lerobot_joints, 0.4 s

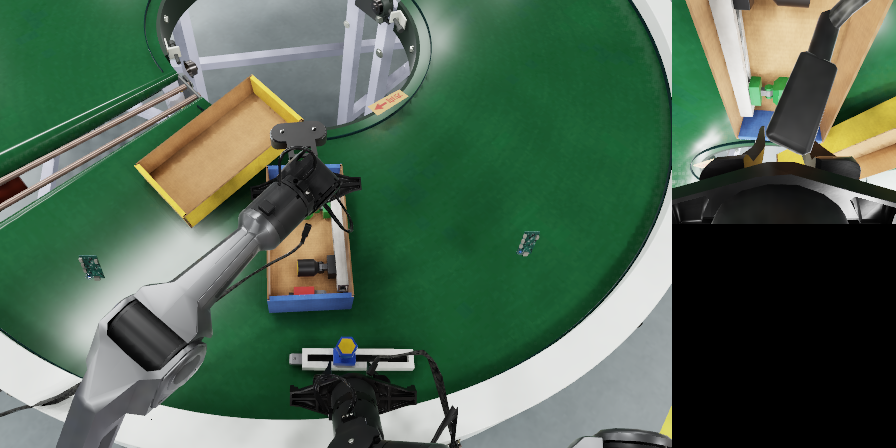R joints 78 89 -44 -50 54 -67, 183 -63 77, 64 -2 -77, -2 -100 1, 51. L joints -41 132 -124 20 66 -50, 465 2 108, 49 2 -87, -9 100 -3, 31. Camera -2 2 850, 48 -6 -88, -2 -100 5
{"right_j1.pos": 78.0, "right_j2.pos": 89.2, "right_j3.pos": -44.0, "right_j4.pos": -50.3, "right_j5.pos": 54.2, "right_j6.pos": -67.2, "right_grip.pos": 62, "left_j1.pos": -41.0, "left_j2.pos": 132.4, "left_j3.pos": -124.0, "left_j4.pos": 20.1, "left_j5.pos": 66.0, "left_j6.pos": -50.4, "left_grip.pos": 37}

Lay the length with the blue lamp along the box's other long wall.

{"right_j1.pos": 75.4, "right_j2.pos": 91.7, "right_j3.pos": -42.4, "right_j4.pos": -54.0, "right_j5.pos": 50.2, "right_j6.pos": -64.3, "right_grip.pos": 61, "left_j1.pos": -37.4, "left_j2.pos": 122.0, "left_j3.pos": -106.2, "left_j4.pos": 24.0, "left_j5.pos": 60.6, "left_j6.pos": -59.5, "left_grip.pos": 36}
